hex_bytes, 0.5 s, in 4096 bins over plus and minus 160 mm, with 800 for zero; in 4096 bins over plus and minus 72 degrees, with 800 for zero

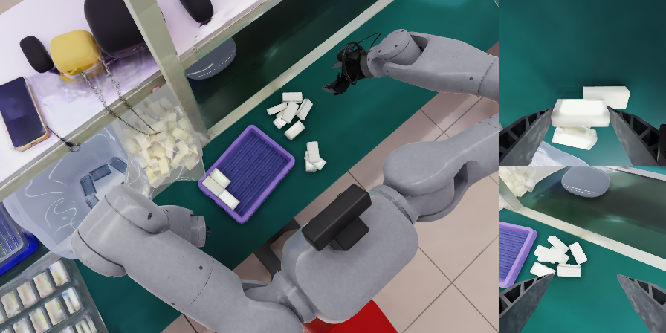R 252 898 504, -48 84 24, 46 1 89, 82. L -228 1039 16, -26 96 -2, 8 0 -100, 68. Camera 1089, 0 97 23, 100 0 0

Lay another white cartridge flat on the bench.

80080080080080080001A7F97655048038018014D2
